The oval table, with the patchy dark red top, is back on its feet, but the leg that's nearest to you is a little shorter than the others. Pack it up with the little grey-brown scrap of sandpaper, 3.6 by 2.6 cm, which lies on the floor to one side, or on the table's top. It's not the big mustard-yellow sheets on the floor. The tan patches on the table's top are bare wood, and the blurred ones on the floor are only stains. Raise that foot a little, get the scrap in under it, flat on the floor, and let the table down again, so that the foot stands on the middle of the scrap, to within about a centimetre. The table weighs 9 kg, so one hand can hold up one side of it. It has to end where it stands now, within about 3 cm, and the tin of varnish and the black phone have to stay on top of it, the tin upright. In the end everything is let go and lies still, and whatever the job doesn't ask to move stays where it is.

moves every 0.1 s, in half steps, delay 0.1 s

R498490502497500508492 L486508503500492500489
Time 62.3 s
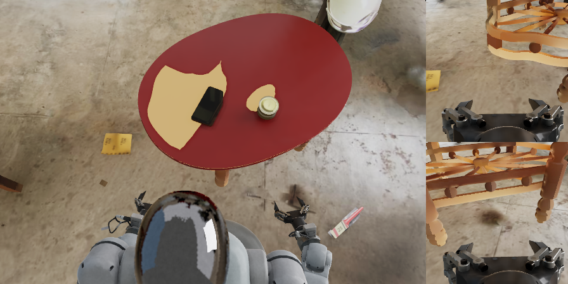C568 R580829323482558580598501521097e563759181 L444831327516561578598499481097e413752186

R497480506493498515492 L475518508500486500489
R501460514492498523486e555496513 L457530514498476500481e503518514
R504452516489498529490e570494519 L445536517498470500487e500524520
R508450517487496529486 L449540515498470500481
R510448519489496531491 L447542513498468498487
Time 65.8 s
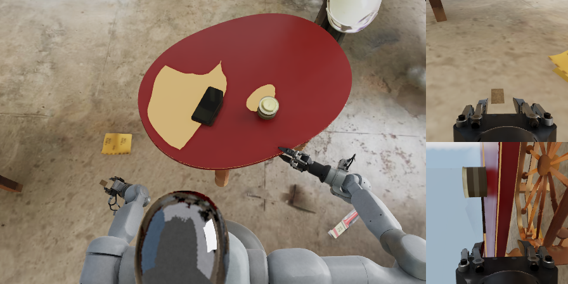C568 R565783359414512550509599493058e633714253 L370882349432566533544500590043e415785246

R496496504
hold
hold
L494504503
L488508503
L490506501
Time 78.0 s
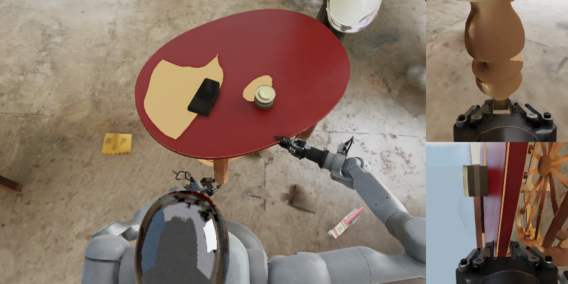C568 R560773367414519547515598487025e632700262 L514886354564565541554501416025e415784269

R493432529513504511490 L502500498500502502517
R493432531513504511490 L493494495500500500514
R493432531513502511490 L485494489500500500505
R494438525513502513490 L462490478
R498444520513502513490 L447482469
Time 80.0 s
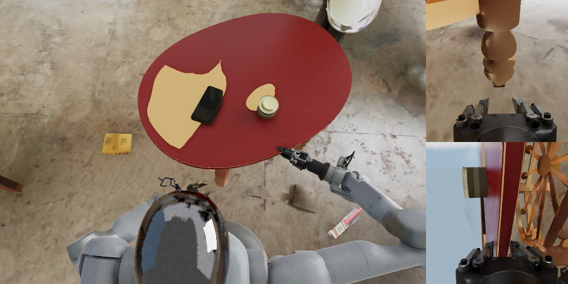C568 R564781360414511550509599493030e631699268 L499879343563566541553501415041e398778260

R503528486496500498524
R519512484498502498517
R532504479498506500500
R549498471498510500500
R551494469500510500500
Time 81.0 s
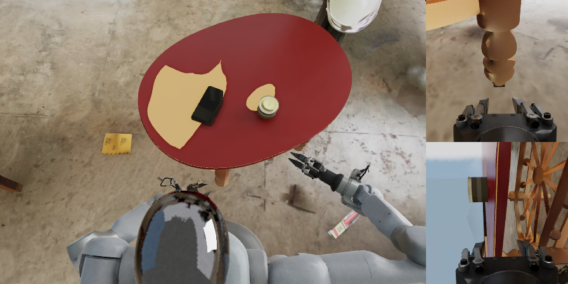C568 R576781353418511556509599493056e633700257 L499879343563566541553501415041e398778260

R513486491500504502500
R509490491
R509492491
R509490493500502500500
R509490493
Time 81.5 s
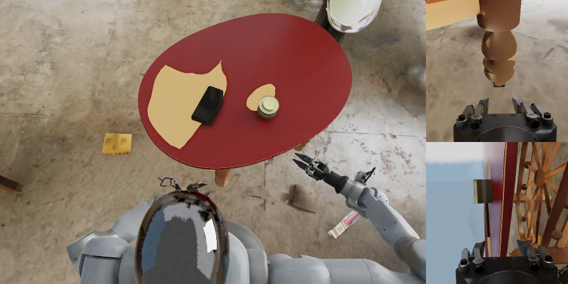C568 R579778351419511558509599493056e634701249 L499879343563566541553501415041e398778260

R505492493
R504496496
hold
hold
hold
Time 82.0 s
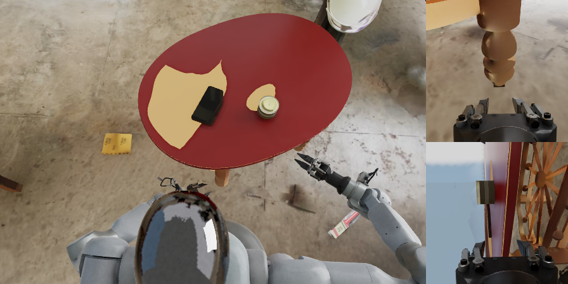C568 R580776350419511558508599493056e634702245 L499879343563566541553501415041e398778260

hold
hold
hold
hold
hold
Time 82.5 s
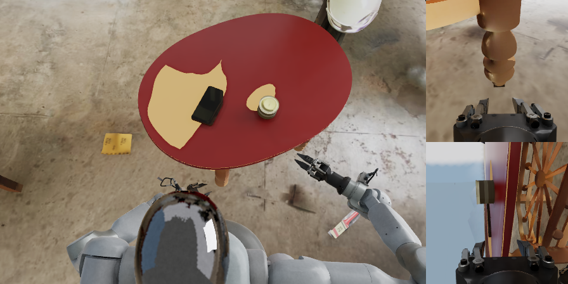C568 R580776350419511558508599493056e634702245 L499879343563566541553501415041e398778260

hold
hold
hold
hold
hold
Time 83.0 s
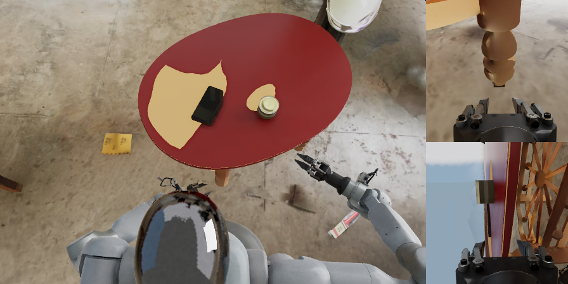C568 R580776350419511558508599493056e634702245 L499879343563566541553501415041e398778260

done
